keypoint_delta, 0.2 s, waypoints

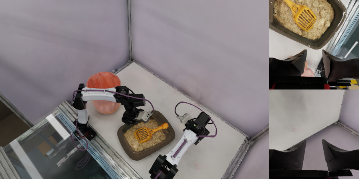R 382 986 411, 34 88 32, 74 -46 49, 51. L -25 988 516, 25 94 -24, -46 -10 -88, 50. Camera 1200, 0 79 61, 100 0 0

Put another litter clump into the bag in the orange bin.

R501500500502497503495502499 L534534474463485472516487439
